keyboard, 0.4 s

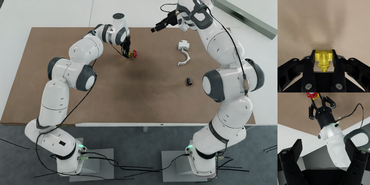R 93 862 849, -75 65 10, -42 -36 -83, 79. L -80 1136 863, 10 99 -4, 12 3 99, 39. Camera 1162, 0 90 44, 100 0 0

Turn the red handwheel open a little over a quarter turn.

L> f3 x39
